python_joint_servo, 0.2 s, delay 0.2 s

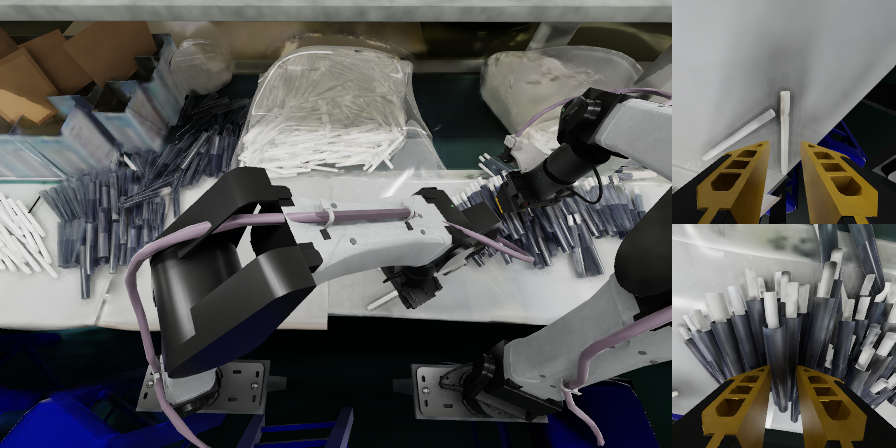R joints -21 104 74 -54 -4 -32, 334 -345 73, 13 2 -99, 20 -98 0, 23. L joints -64 118 85 -56 1 -3, 171 -116 36, 1 -2 -100, -87 -50 0, 29. Camera 11 2 573, 48 2 -88, 2 -100 -1
right.servo_j([-0.368, 1.821, 1.297, -0.943, -0.063, -0.564])
right.gripper.move(0.023)
left.servo_j([-1.116, 2.054, 1.481, -0.981, 0.011, -0.059])
left.gripper.move(0.029)

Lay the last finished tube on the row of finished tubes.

right.servo_j([-0.369, 1.809, 1.340, -1.004, -0.060, -0.565])
right.gripper.move(0.021)
left.servo_j([-1.115, 2.079, 1.421, -0.934, 0.012, -0.058])
